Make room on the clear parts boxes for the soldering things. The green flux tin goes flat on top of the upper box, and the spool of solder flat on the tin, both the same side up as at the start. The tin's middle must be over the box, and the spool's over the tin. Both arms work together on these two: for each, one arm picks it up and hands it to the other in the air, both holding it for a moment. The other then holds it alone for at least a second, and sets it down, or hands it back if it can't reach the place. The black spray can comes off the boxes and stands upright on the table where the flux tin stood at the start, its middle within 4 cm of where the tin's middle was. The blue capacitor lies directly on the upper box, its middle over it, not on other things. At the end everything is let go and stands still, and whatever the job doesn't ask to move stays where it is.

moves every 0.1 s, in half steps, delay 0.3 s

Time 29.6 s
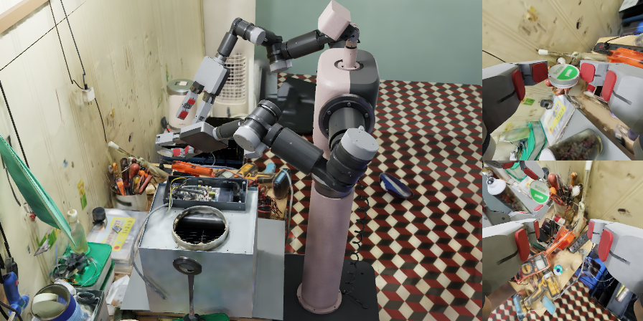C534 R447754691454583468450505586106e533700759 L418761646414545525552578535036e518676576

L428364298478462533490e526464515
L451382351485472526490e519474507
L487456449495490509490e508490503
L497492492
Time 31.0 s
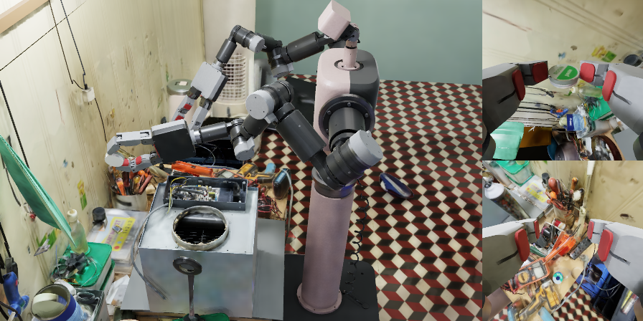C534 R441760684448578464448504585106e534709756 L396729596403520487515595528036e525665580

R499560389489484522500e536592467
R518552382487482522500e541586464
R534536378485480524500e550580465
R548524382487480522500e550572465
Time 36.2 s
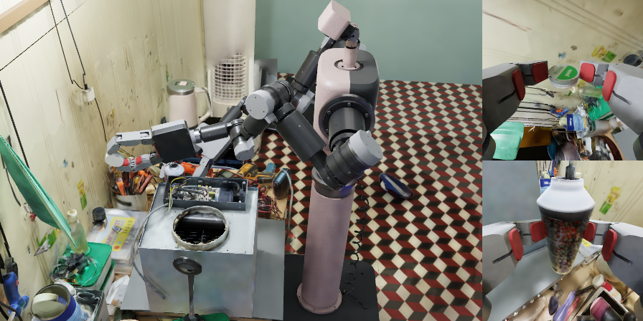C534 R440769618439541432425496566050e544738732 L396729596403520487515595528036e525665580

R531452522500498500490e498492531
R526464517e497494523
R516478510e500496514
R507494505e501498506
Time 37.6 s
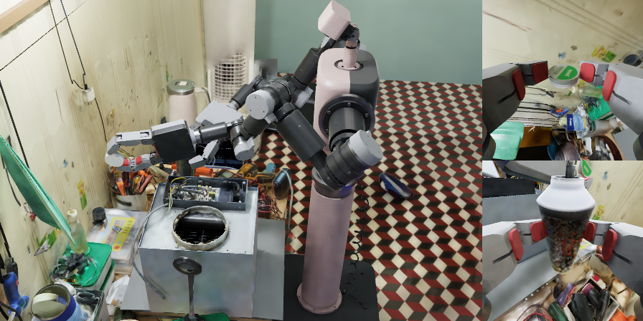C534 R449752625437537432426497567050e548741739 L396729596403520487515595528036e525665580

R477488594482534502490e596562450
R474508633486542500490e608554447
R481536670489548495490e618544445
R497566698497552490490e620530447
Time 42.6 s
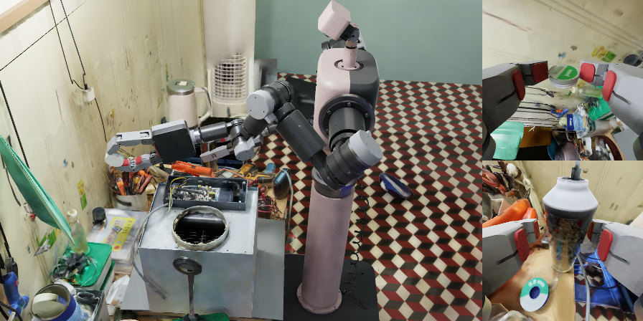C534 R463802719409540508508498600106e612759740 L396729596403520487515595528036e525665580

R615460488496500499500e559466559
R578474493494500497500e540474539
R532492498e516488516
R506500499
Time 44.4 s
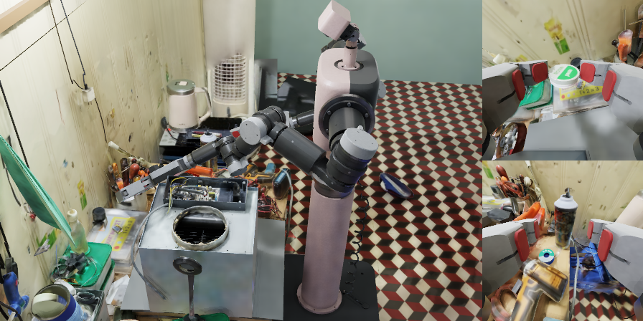C534 R490792716409540508507497600106e625753752 L399785609415553495519539590036e522691584

L528548541523494491490e508526503
L510518513508498497490e502508502
hold
hold
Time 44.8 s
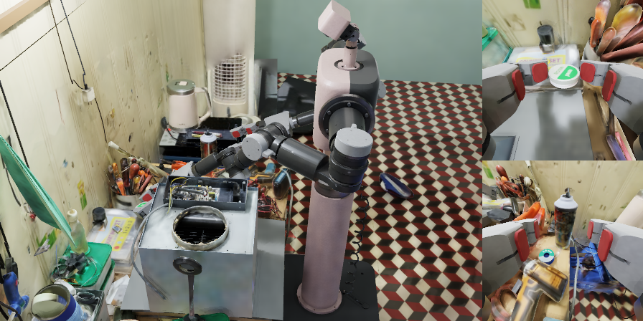C534 R490792716409540508507497600106e625753752 L407804623422562506513506599036e523703585

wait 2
L492504499502500500490e500506498
L475514497504502501490e499530492
L466524501506506503490e500554484
L469528508508510503490e503564479
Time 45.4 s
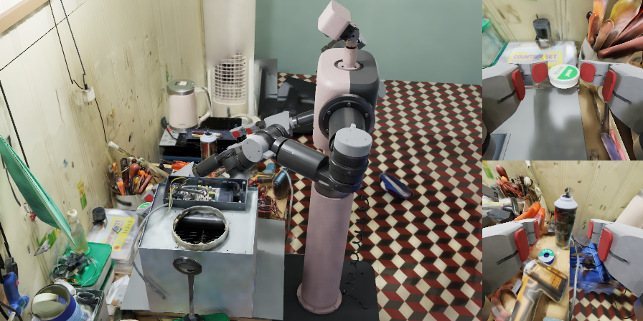C534 R490792716409540508507497600106e625753752 L406804623422562506513506599036e524706584

L480526517506512503490e507562481
L492518515504510501490e506544483
L499510506e503518492
hold
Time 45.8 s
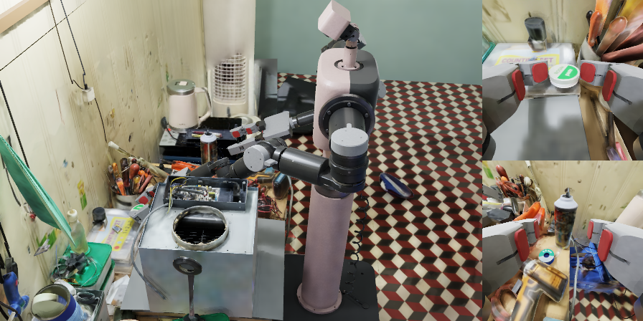C534 R490792716409540508507497600106e625753752 L400809626421560515520501598037e524715582

hold
hold
hold
hold
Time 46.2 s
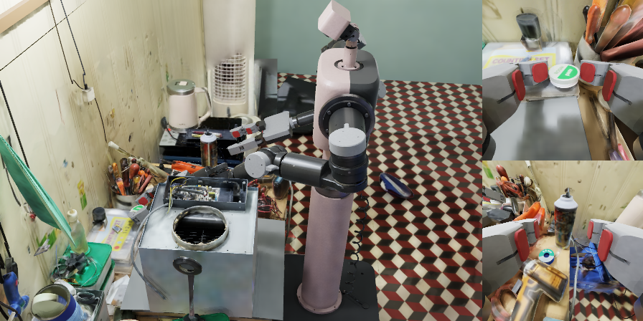C534 R490792716409540508507497600106e625753752 L400810627422560518522500598037e525719580

hold
L506494497498496500540
L512488496498490500540
L514482500500488500540
L516480500502488500540
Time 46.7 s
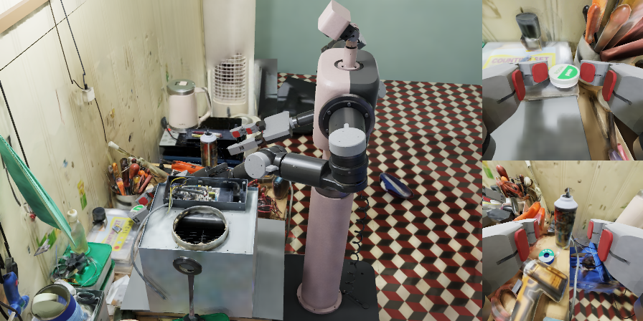C534 R490792716409540508507497600106e625753752 L400810625421560516520501598037e525718581

L512484502502492500538
L512482500500494500512
L516480498500492500500
L516476500500492502500
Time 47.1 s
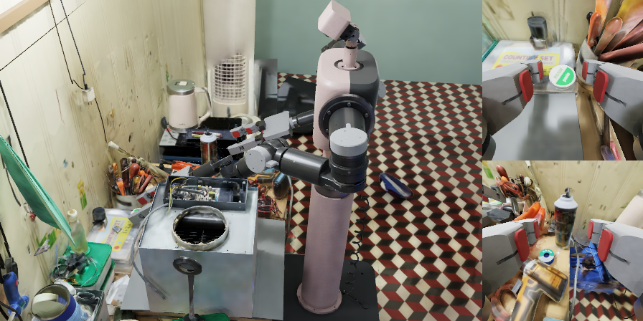C534 R490792716409540508507497600106e625753752 L403807625420560510512500599102e527713585

L510486501e492478499
L510486501498498500500e487470496
Re500500502 L508492497e492482497
L510488501500498500500
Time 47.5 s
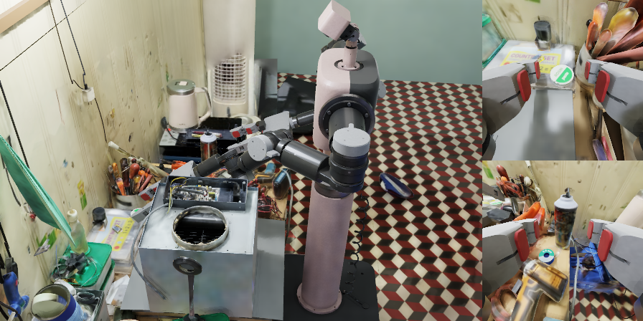C534 R490792716409540508507497600106e625753752 L407803626420559506507500600103e528708588

L516484498502496500500
L518480498
L520480497e492456497
L514484498e484466488
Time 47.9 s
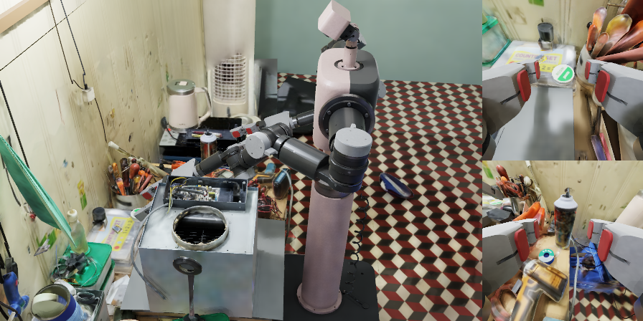C534 R490792716409540508507497600106e625753752 L409800624420560503503499600104e527702588

L508494503
hold
hold
hold
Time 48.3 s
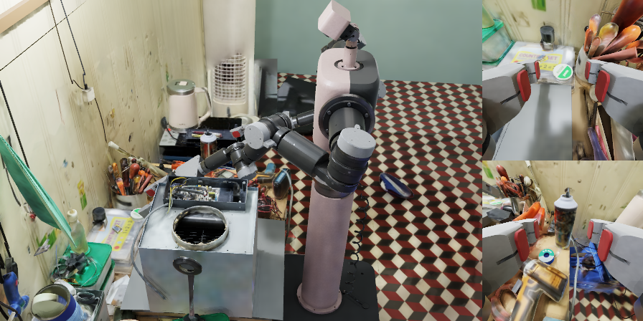C534 R490792716409540508507497600106e625753752 L412798624420560503504500600104e526696588

R497500508500504500500e498500498
R490500534496512501500e493506493
R484498563488524500500e488510486
R486500591484536498500e481514476
R489504609478546499500e473518467
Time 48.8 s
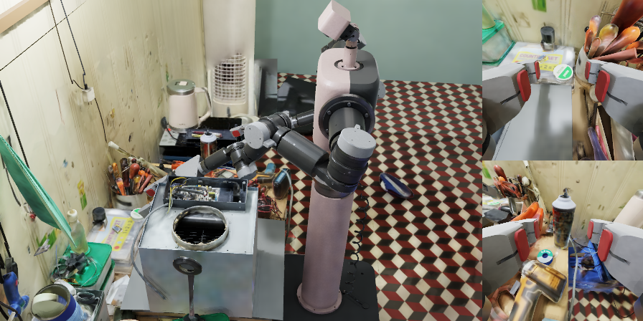C534 R489792720409540511511498599106e624754751 L413798624420560504504500600104e526695588

R500514617471552498500e466520460
R516524617467558496500e460520457
R532534603463562495500e449522451
R547544580461562493500e444518447
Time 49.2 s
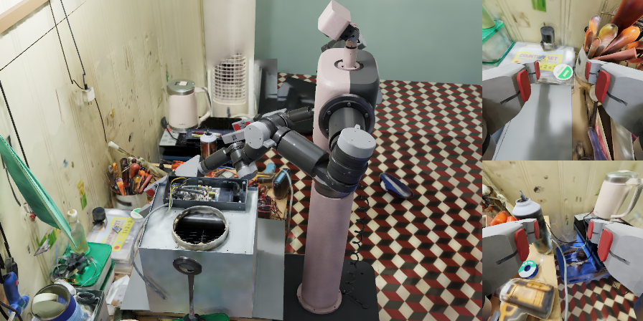C534 R488794743418545534544514589106e618757744 L413798624420560504504499600104e526695588

R557552551456560490500e440514444
R567558515454556488500e438508444
R570556478452554486500e436504442
R569552446451548484500e432498443
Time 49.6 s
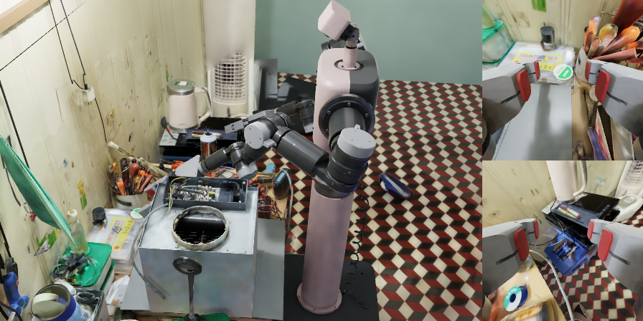C534 R498804762443564552581531551106e607761734 L413798624420560504504499600104e526695588

R566540420453542484500e434492446
R563526402457534482500e436486446
R554512394461526481500e439482450
R548498394463522481500e443480455
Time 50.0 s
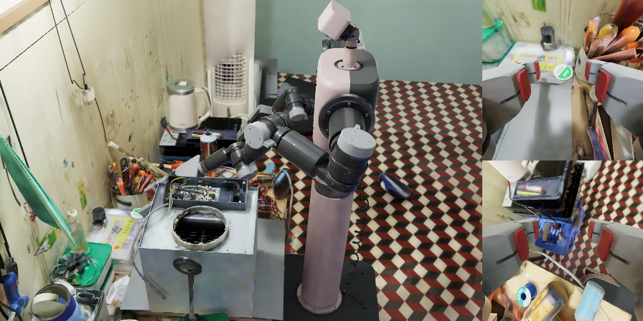C534 R515816752471586541595530504106e593761722 L413798624420560504504499600104e526695588

R543486401467516482500e450478460
R537482414474510485500e463480467
R529482431480506489500e472482474
R519482451487504492500e479486481
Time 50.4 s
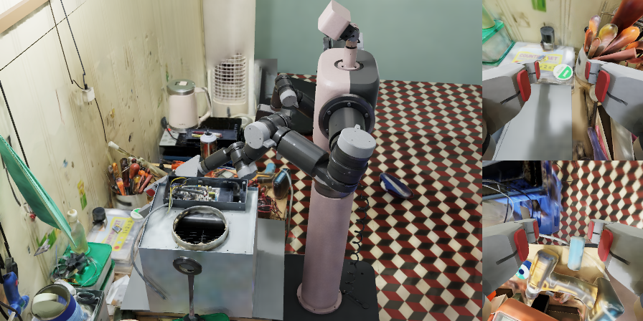C534 R528817730491598519597513481106e581757712 L413798624420560504504499600104e526695588

R510488472494502497500e488492489
R503496490e497498496
hold
hold
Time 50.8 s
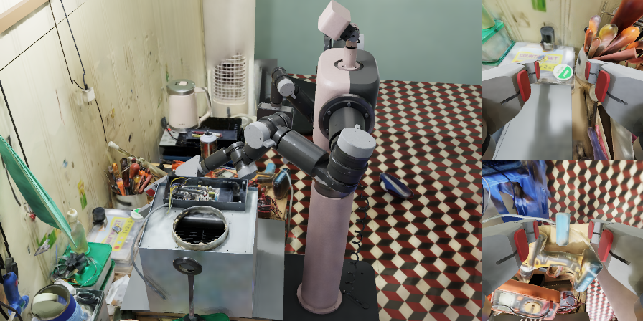C534 R532813719497600509597505476106e576754708 L413798624420560504504499600104e526695588

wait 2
R501500506e500500500
R504498516498500502500e504500499
R504498516e504502499
R501500506e500500500
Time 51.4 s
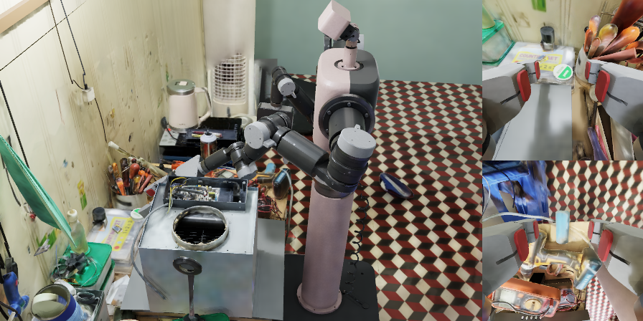C534 R532813719497600509597505477106e576754707 L413798624420560504504499600104e526695588

hold
hold
hold
hold
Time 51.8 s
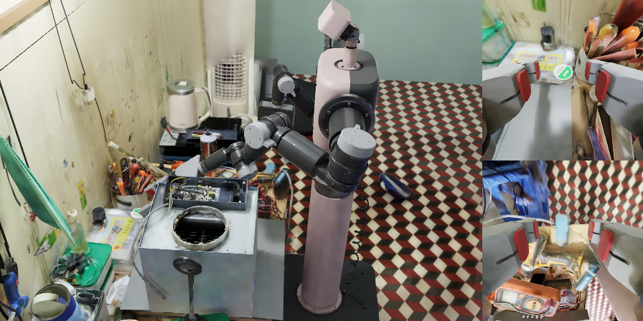C534 R533813721496600508597506476106e576754707 L413798624420560504504499600104e526695588

R500500500500500500461
R500502500500500500461
hold
hold
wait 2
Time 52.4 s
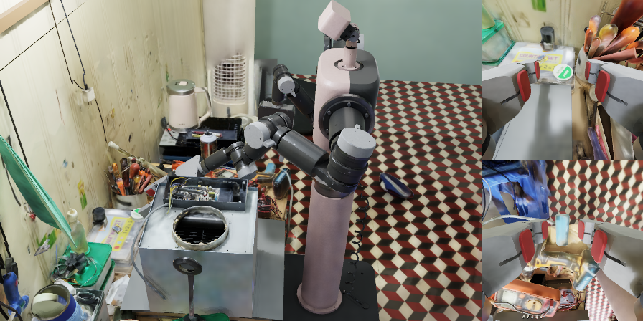C534 R533813721496600508597506476065e576754707 L413798624420560504504499600104e526695588

hold
hold
R498510502e506502501
R495534505e521508507
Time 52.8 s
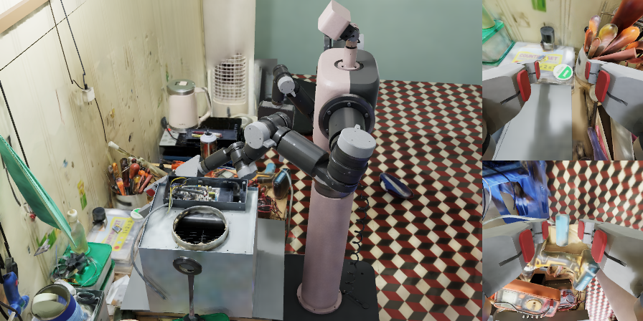C534 R533813721496600508597506476067e577755708 L413798624420560504504499600104e526695588

R495560507e536514511
R499574508e544514512
R505572507e540512513
R509550505e527506508
R506518501e508502503
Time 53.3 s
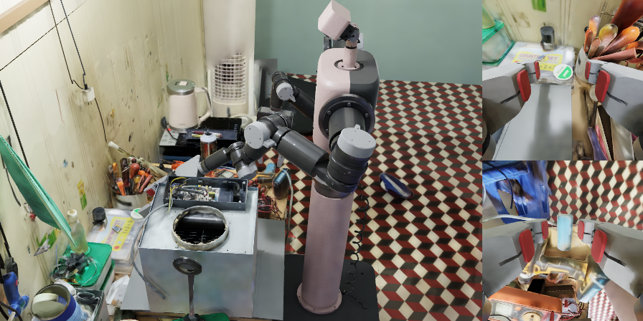C534 R531824722495600507597506477067e582756709 L413798624420560504504499600104e526695588

R504502499
hold
hold
hold
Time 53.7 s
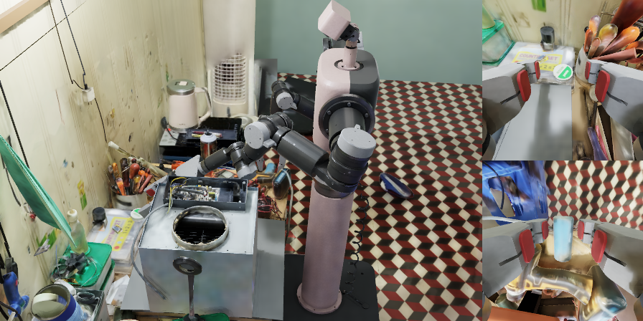C534 R532830723496600508597506476067e587758710 L413798624420560504504499600104e526695588

hold
R500502502500500498471
R500502502500500498471
hold
Re498508529
R502500502500500500505e497510535
R501500506
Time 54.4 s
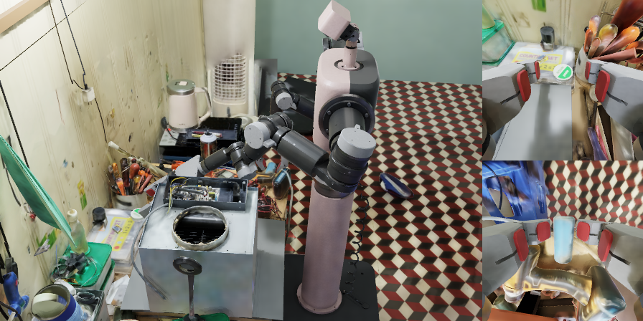C534 R532831723497600507597505476033e587758711 L413798624420560504504499600104e526695588

R500500500
hold
hold
hold
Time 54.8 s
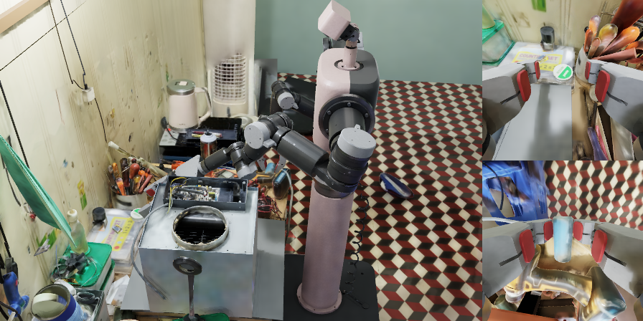C534 R532830723497600508597505476037e587759714 L413798624420560504504499600104e526695588

hold
hold
hold
hold
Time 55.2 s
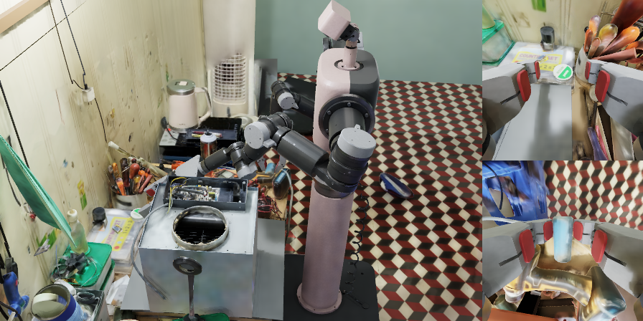C534 R532831723497600508597505476037e587759714 L413798624420560504504499600104e526695588

R498490502e492498499
R495462509e473494494
R494436513e454486486
R495426511e445482483
R499434506498500500500e450480487
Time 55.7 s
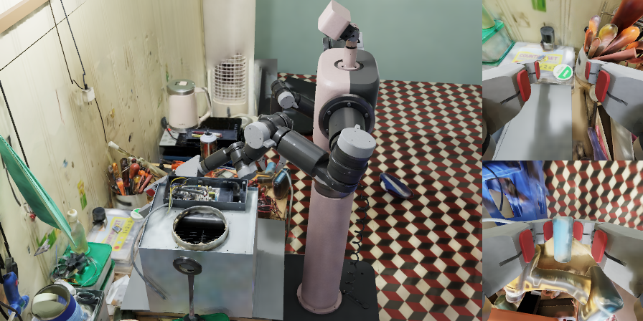C534 R532827724498600508597504476037e584758714 L413798624420560504504499600104e526695588

R500458502e464486491
R498484498e485494496
R498496498
hold
